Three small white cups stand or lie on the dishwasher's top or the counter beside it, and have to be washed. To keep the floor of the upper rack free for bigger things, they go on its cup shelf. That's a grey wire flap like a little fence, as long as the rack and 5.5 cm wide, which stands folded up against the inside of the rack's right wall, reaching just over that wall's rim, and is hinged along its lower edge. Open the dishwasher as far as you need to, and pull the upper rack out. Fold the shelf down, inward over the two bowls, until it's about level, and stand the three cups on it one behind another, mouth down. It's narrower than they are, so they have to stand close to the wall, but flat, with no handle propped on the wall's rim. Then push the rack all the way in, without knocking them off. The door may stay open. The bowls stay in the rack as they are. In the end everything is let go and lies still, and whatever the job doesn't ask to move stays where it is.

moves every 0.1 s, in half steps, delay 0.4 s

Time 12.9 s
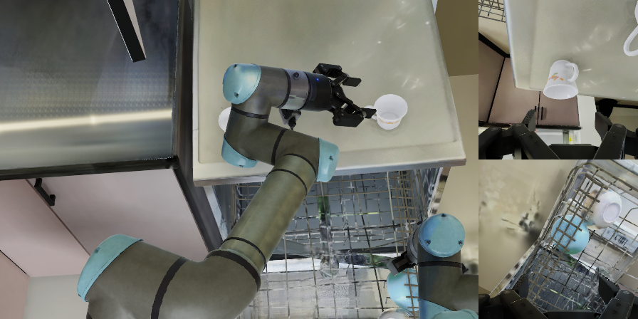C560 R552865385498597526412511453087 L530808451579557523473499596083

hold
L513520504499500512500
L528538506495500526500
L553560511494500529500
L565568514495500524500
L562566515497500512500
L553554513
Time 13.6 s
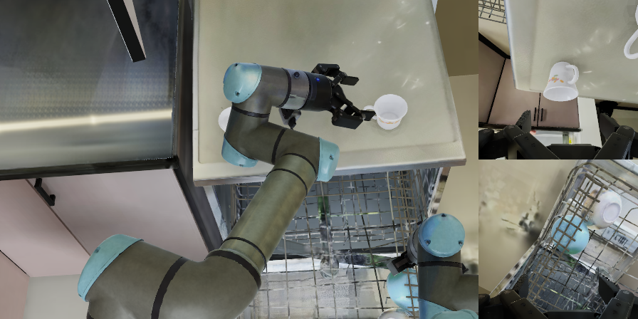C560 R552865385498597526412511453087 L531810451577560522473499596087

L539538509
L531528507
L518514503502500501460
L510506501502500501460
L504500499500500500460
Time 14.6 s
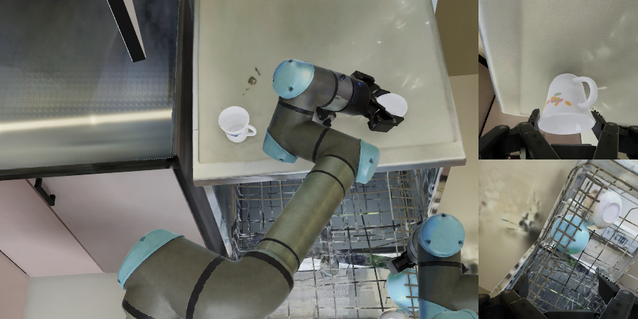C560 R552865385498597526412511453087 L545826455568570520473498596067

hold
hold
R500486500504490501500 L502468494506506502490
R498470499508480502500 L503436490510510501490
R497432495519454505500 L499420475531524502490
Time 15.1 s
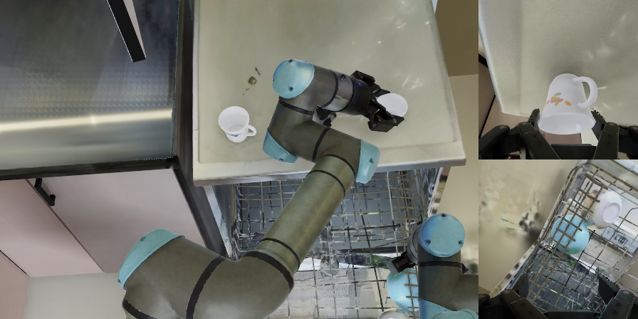C560 R552865385498597526412511453087 L545826455568570520473498596067

R496408493525436507500 L498428464545534504490
R496386491531422507500 L494462448562548507490
R494384492531420507500 L492486446568554509490
R494382490533418507500 L489508441574556510490
R496382491533418509500 L491506442574556510490
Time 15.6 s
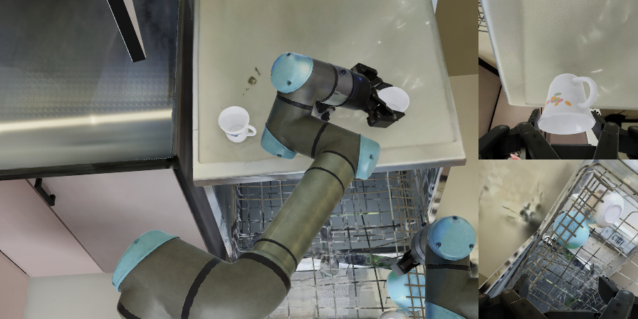C560 R551857385491595531422513439087 L545817452569569522482488598067

R495382488533420509500 L491508442576554511490
R496380491533420509500 L491508442576552511490
R496382491533420507500 L492508440577550513490
R496384491531422507500 L492508440577548513490
R496412493524442505500 L492508440579548514490
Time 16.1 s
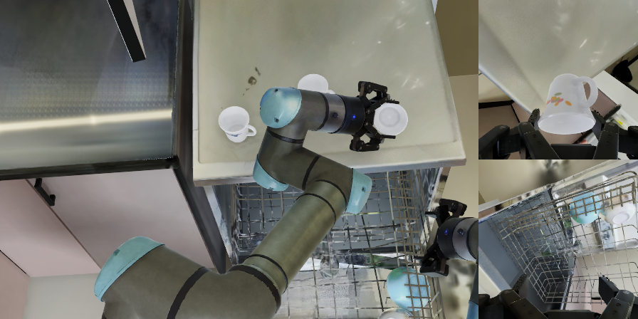C560 R550831383462584539471529409087 L543815440575561527522439576067

R497436495517458505500 L489510441579546514490
R499474498508482502500 L491508442581546514490
R500488500504492501500 L491508442581544514490
L491508442581542514490
L490508439583540517490
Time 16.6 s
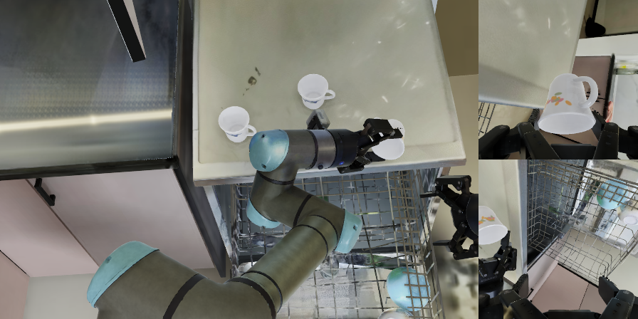C560 R550807381438573529519549415087 L541818426580551531549414515067

L489508441583538517490
L491508442584536517490
L491510442585534515490
L492516440584534517490
L489516441584532517490
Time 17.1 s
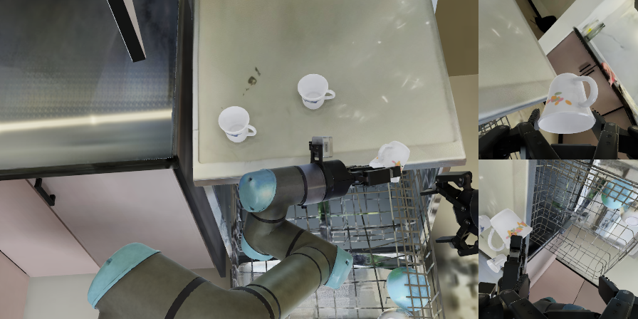C560 R550805381436572527524552418087 L538821413585541533552434447067

L490514439584530517490
L489514441585528515490
L491516442584526517490
L494512455567520514490
L495510465547514509490
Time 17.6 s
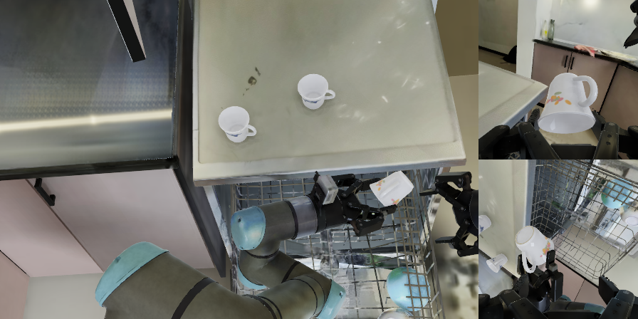C560 R549805381436572527524552418087 L536823400589531533538491408067

L498504485522508504490
L500504494510504501490
hold
hold
hold
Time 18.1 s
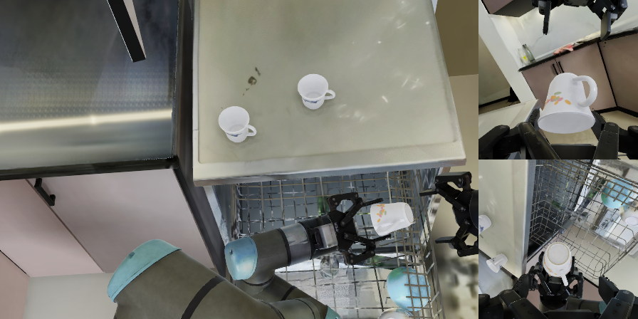C560 R549805381436572527524552418087 L534826389592522532520544412067

hold
R490514506
R482528514501500502500
R462556525
R452570530503502505500
R448572529
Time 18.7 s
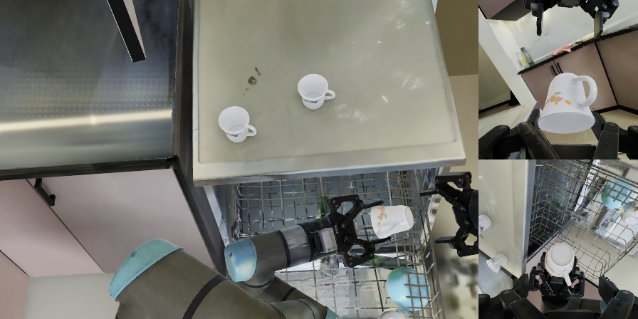C560 R549805381436572527524552418087 L534826389592522532520544413067

R455562527503502503500
R466542519
R472532513
R486514506499500502460
R493508502499500502460
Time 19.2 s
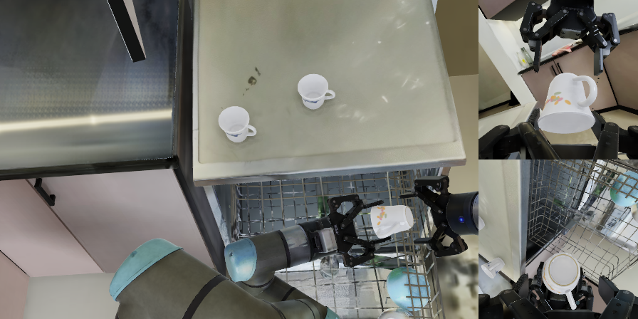C560 R541818386435570529522554418087 L534826389592522532520544413067

R500500500500500500460
R502500501500500500460
R502500501500500500460
R502500501500500500460
R502500501500500500460
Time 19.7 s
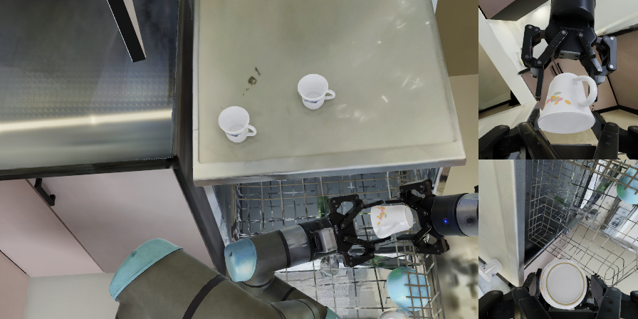C560 R536823389434569529521554419064 L534826389592522532520544413067

L498498499500500500520
L498498499500500500520
L485496494500500500520
L472492488500500500513
L443484482496498501500
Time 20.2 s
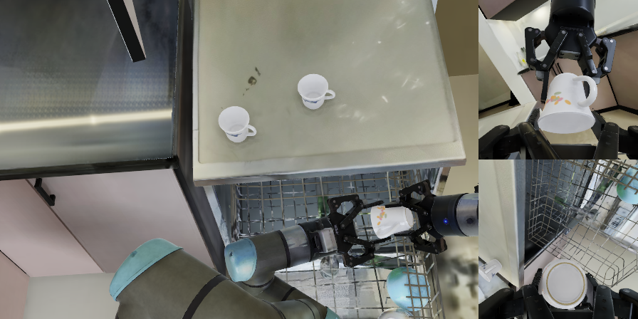C560 R536823389434569529521554419055 L534826389592522532520544413067

L426480482492498500500
L430478505469490493500
L450482532447482487500
R506516502495506488490 L469484558428474484500
R510534501491510479490 L474484565424472483500
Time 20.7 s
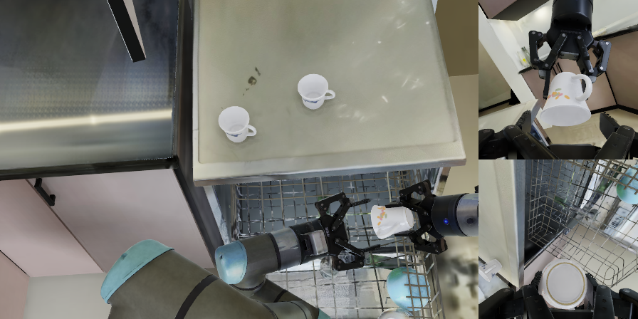C560 R536823389434569529521554419055 L528825387592522532520543412087

R520574502479522455490 L478484571420470482500
R527600499473532441490 L476484570420468482500
R534622499467540426490 L476484570420466482500
R534622497467540424490 L476484572422466480500
R536622498465540424490 L476484570423464479500
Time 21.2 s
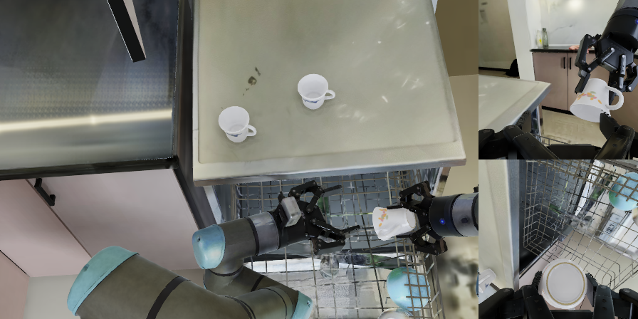C560 R538827389442576529522549416055 L518821397589529535537498407087

R534622497465540424490 L476484570423462479500
R528618497470534436490 L477484568422460480500
R519616497476528445490 L476482570424460481500
R509574496487516472490 L476482570427460480500
R501532498494506486490 L476484570427458478500
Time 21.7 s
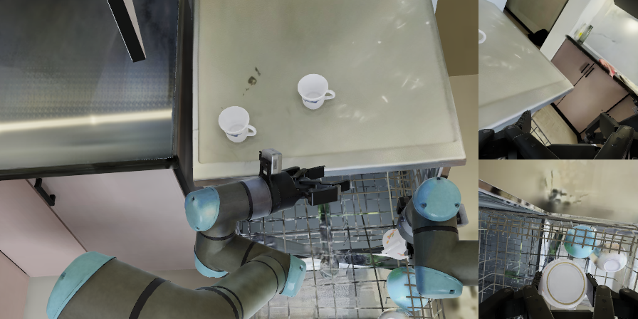C560 R547856388506599511510511401055 L512818414584539538554436446087

R498500499 L476486570427456478500
L476490570427454480500
L476490570429452480500
L476490570429452480500
L477490568429450480500
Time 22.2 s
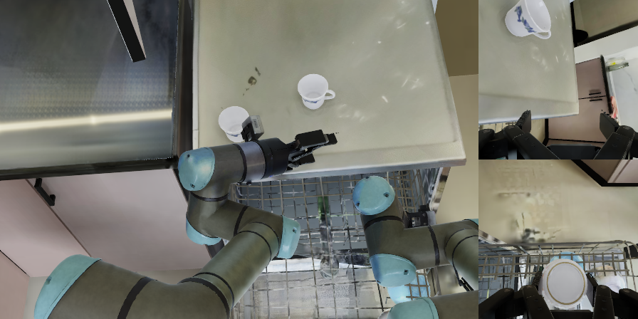C560 R549871388531595498499499400055 L507815430579549538549413509087

L477488568429450480500
L477490568431448481500
L476490570433448481500
L476490570434446482500
L477488568434444482500
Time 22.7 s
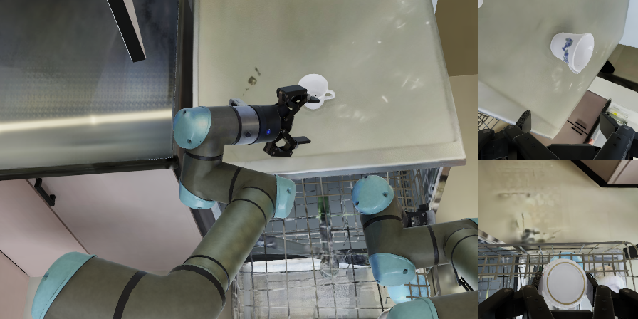C560 R549871388531595498499499400055 L502812444573557537524427564087

L477490566436444482500
L477490566436444482500
L484494551452458487500
L488496536465470490500
L494500515485488496500
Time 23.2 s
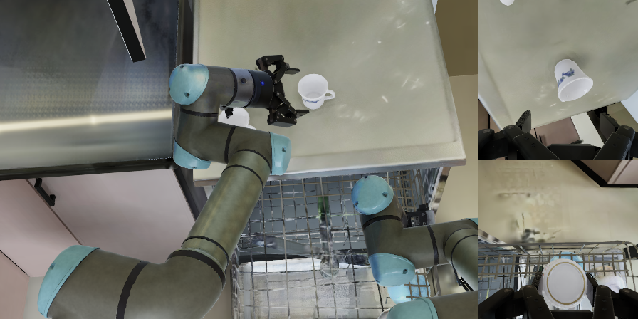C560 R549871388531595498499499400055 L496809462566567534477475594087

L496500507492494498500
hold
hold
hold
R506516500 L510524494
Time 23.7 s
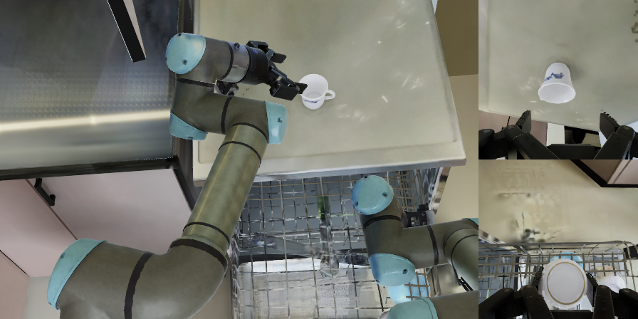C560 R549871388531595498499499400055 L493808469564570532456500590087

R513532499501500502490 L518544488501502502500
R526560497 L537566496
R533576495 L550570508
R533580495499502502490 L551564516
R528574495 L545548517
R519556497 L534534514
R513544497 L528526512
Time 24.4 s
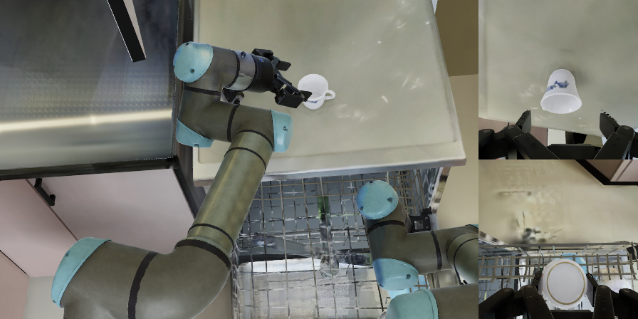C560 R552877388530596500499500400055 L497816469563571532456499590087

R505528497 L515514504500500500460
R502522499 L510506503500500500460
R502512499499500502519 L504500499500500500460
R502506499499500502519 L504500499500500500460
R502500499500500500519 L503500497500500500460
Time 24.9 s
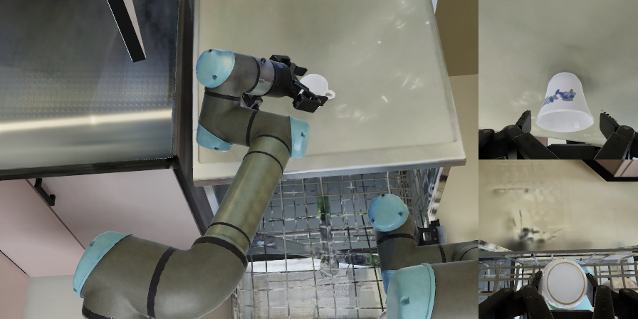C560 R556891388529596499499500400055 L505825472563571531456499590086

R501500498500500500514 L502500499500500500460
hold
hold
hold
hold
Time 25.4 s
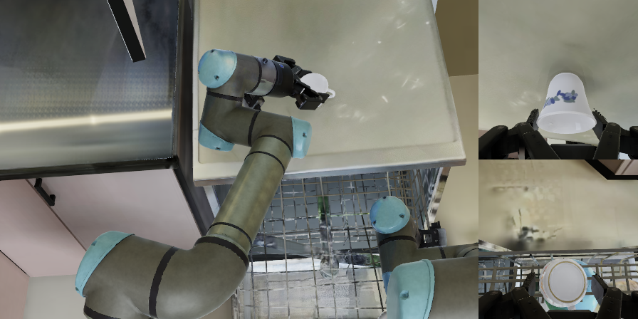C560 R556893388529596499499500400073 L505825473563571532456499590070

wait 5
R496486501 L502470494498498499490
R494472500 L501438490497494497490
R485440500 L498420464485478487490
R479418500 L494428440475464478490
R462398494512492508514 L490466408462448466490
R451392490526484518514 L488490395457440461490
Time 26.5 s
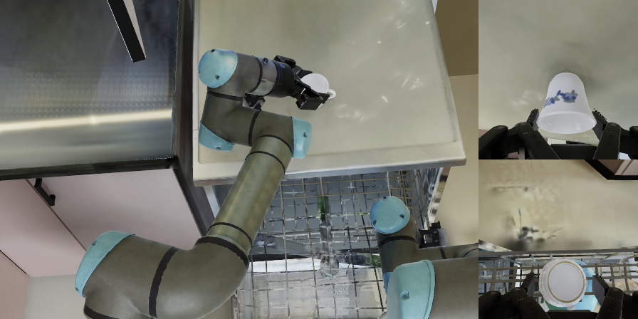C560 R556892388528596499499499400074 L505823472563571531455500589070

R436386478545470531513 L484512386452436456490
R426382475554464538500 L486510388450438455490
R421378470561460542500 L486512388449440453490
R421378470561460542500 L486510386447442452490
R422378468563460542500 L486510386447444450490
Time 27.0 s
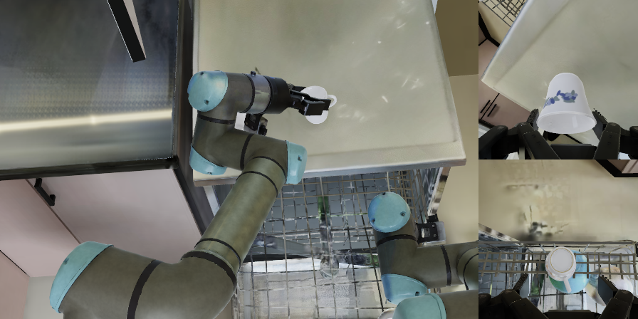C560 R549872386521597510505510401087 L504815455566566536432532566070

R422378468563460541500 L486512388447446450490
R420376467561460542500 L486514388446448448490
R422376468561460542500 L486514386445450445490
R428386469558462539500 L486512386445452445490
R434396469554464536500 L486512386443454443490
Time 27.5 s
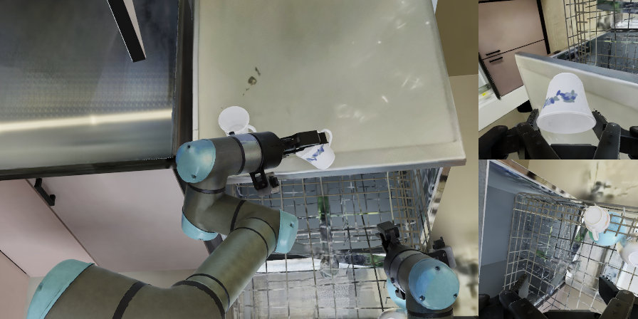C560 R530842379476578558522563425087 L500819427571556544437577504070

R453428476537474525500 L485512390443458445490
R467450485524482517500 L484514392443460443490
R485482494509494507500 L488510416456470457490
R494492498503498503500 L492506438470478467490
L497504472485490486490
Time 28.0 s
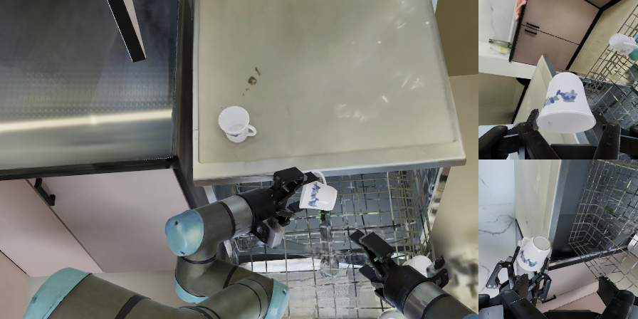C560 R514817372440536571515593466087 L497823402575544549483585450070

L497502487493496494490
hold
L498496499
hold
hold
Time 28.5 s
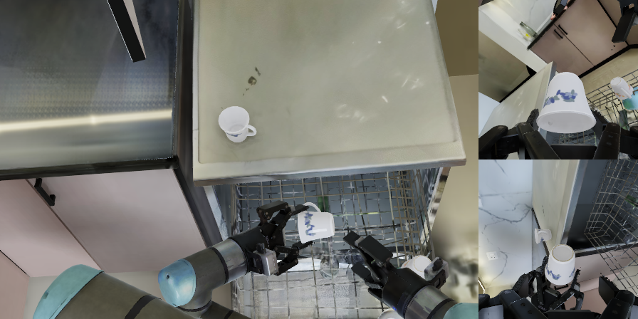C560 R512814371437531571513594470087 L495825389577539551510572431070

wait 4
R492506514
R482512528499500502500
R464522554499502504500
R454530568498502506500
R452530570
R459526559499500504500
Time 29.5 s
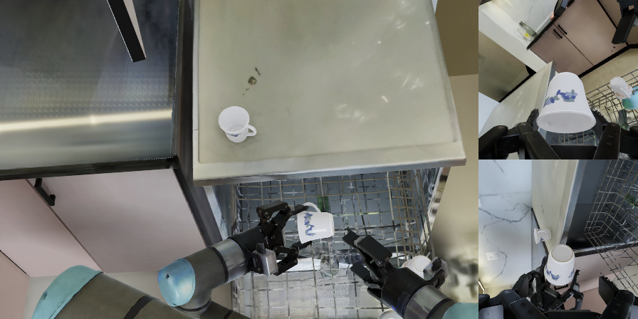C560 R511815372437532571513594470087 L495824389577539551510572431070

R470516541
R475514530
R487506515500500500460
R493504509500500500460
R499500502500500500460
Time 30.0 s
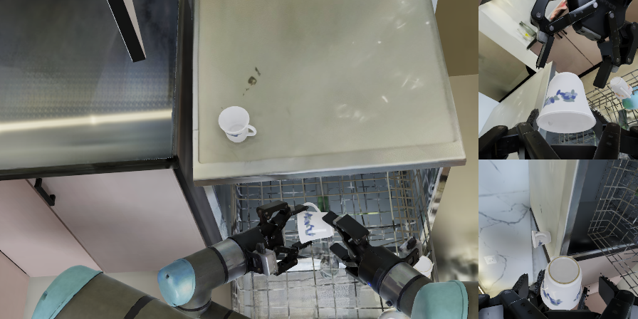C560 R502821386437530571510594469087 L495824389577539551510572431070

R499500502500500500460
R499500502500500500460
R499500502500500500460
R499500502500500500460
R502500501500502500460 L500500500500500500518
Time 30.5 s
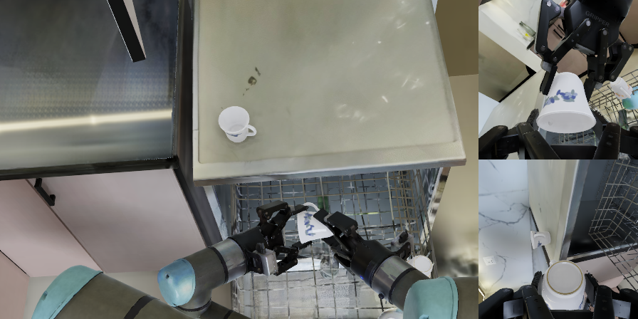C560 R500822389437530571510594468056 L495824389577539551510572431070

L500500500500500500518
L490494493500500500518
L477488485500500500512
R508504502492504506490 L453476474501500502500
R515508506482508512490 L438470470500500506500
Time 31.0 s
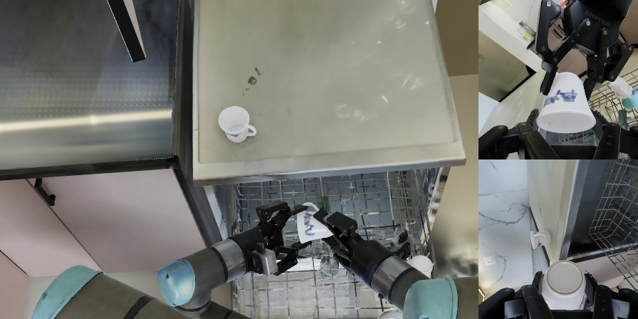C560 R500822389437530571509594468055 L495824389577539551510572431073

R536520512458518524490 L437470509502502532500
R551526518443524532490 L448476552503502555500
R563532520431530539490 L459478595507504579500
R563532522429532540490 L462480606506504583500
R563532520429534540490 L466480613507506587500
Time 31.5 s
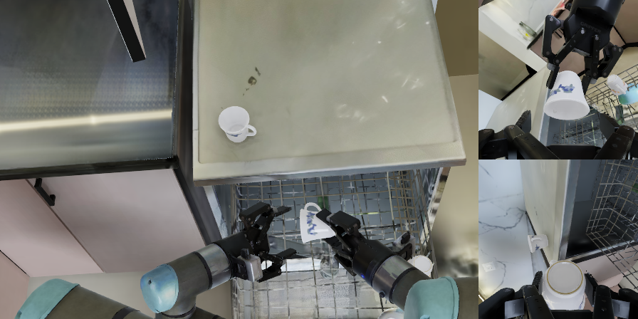C560 R502823389438533571504592461055 L487820385576541551507572431087

R563530522429536538490 L466480615505506587500
R563530522432538537490 L466480613507506587500
R561530521432540537490 L466478615505506587500
R563530522433542538490 L464484613505506587500
R561530521433542538490 L464482615505504587500
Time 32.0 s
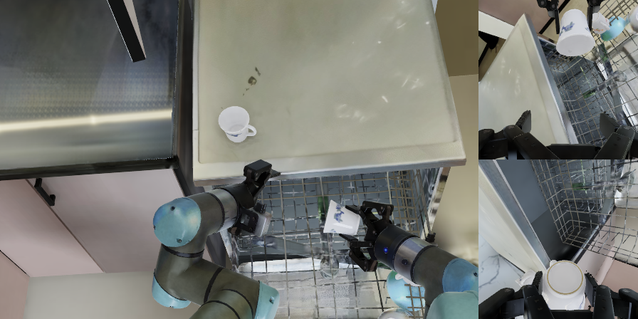C560 R515831393442552563467555424055 L477816406542575552463566435087

R563528522434544536490 L467484611506504585500
R561530521432544535490 L468482607506506583500
R563528522433546533490 L477486581503504563500
R561530521433546533490 L484492556502504544500
R561532519433548531490 L495498526500500521500
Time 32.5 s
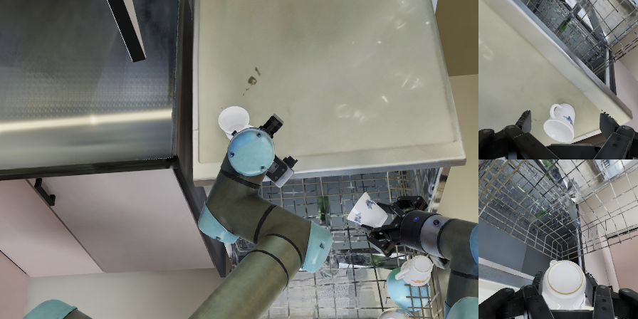C560 R528839397442565549434497425055 L468811431488583555426529439087

R561532521433548531490 L499502512500502508500
R561530521432548529490 L504502501
R561530521432548529490 L504504501
R561530519432548527490
R561532519432550527490
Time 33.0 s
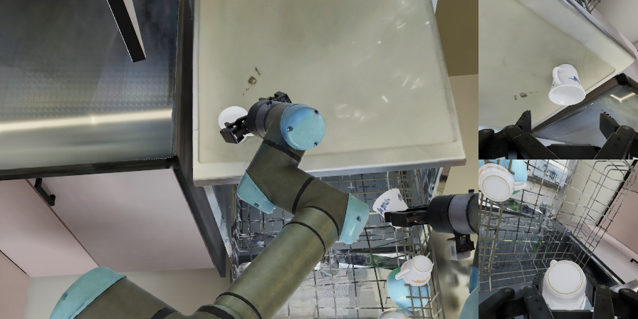C560 R542846402439572534421448468055 L464808446459571557419500441087

R561532521431550524490
R559532520429550524490
R561530521429548524490
R561530519429548524490
R561530521430548522490
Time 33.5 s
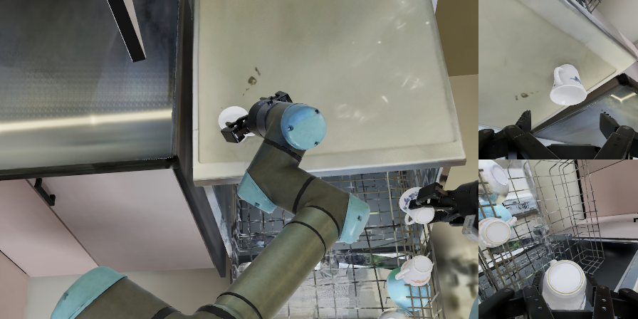C560 R555853406433572519434431531055 L464808446459571557419501442087

R559532520430548522490
R557538520430548522490
R555544517428546521490
R536564512439538518490
R517580507448530515490
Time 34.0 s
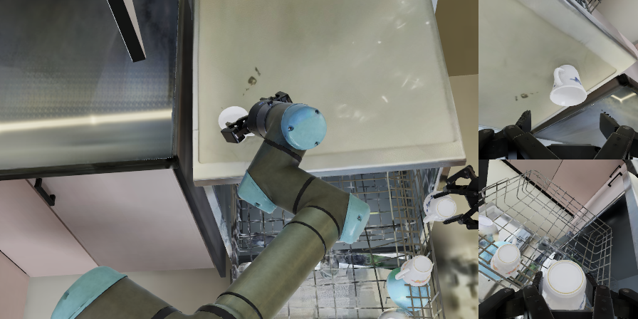C560 R568860410425566506467455583055 L464808446459571557419501442087

R502560501473516507490
R502526501487508503490
hold
hold
R503498503
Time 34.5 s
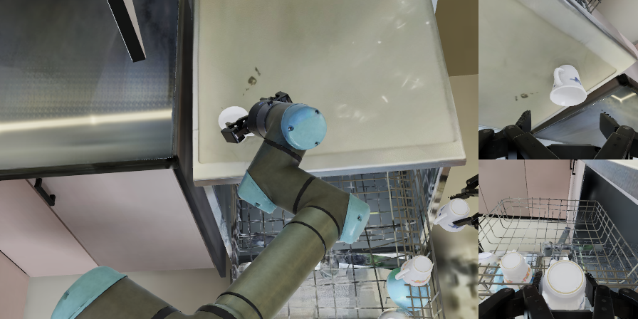C560 R576874413417556500501501600055 L464808446459571557419500442087

R503498503
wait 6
R485500500 L490520499502498501500
R471502500 L479542500
R436506499 L469562516
R413510499502500499490 L466564532
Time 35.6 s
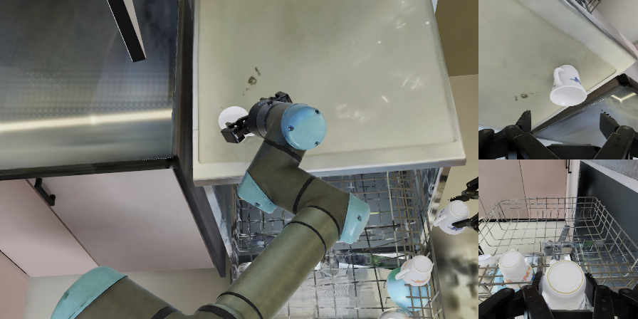C560 R576874413417556500501501600055 L464808446459571557419500442087

R395512498 L470556539
R395510498 L476542535
R421526499 L482528526
R449544498 L486524519
R482558499 L493512510502500501460
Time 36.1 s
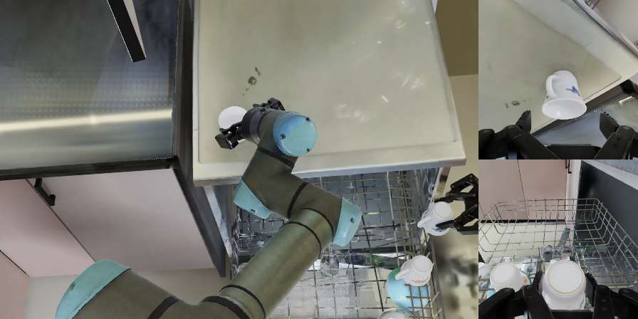C560 R565876413418557501502501600055 L459819449458570557419501441087

R493558496 L498506506502500501460
R503548497 L499498502500500500460
R506540500 L502502499498500501460
R504526499 L502502499498500501460
R502520499 L502502499500500500460
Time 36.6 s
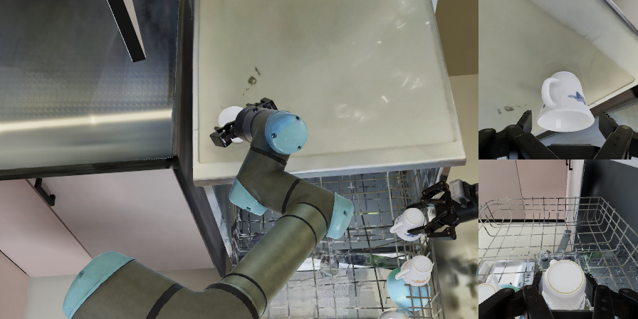C560 R552883413418557501502500600055 L455824454458570558420501441077

R501512498500498500520 L502502499500502500460
R501510498500498500520
R500504500500500500520
R499504498500500500514
R499504498
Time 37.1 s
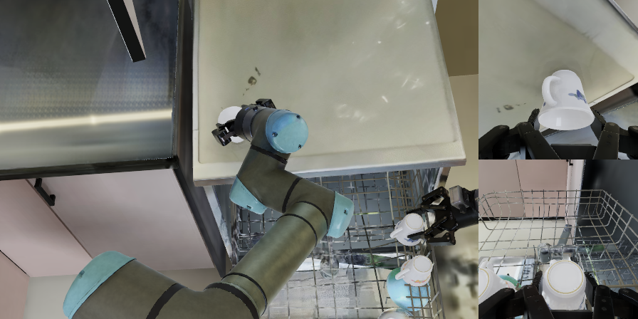C560 R553890413418557501502500600055 L455824454458570557420500440068

R499502498
hold
hold
hold
hold
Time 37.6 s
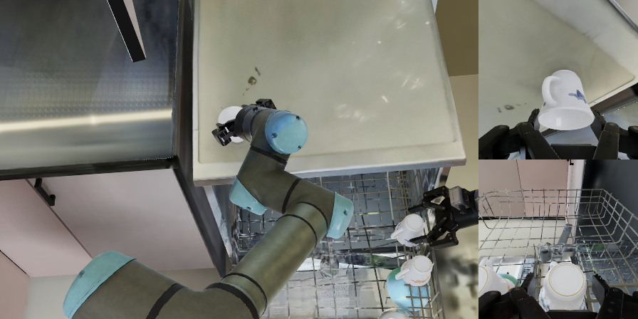C560 R553890413418557501501500600074 L455824454458570558419500441068

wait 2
R511492499 L502474494499500498490
R521480498 L503444490497500495490
R548454499 L525426472494496476490
R564434501 L546428455493494459490
R555404482504496499514 L580466429485488434490
R531386463508494500514 L598498415482488424490
R506366440513490499513 L613522407478486415490
R498362433515490500500 L615522407480488416490
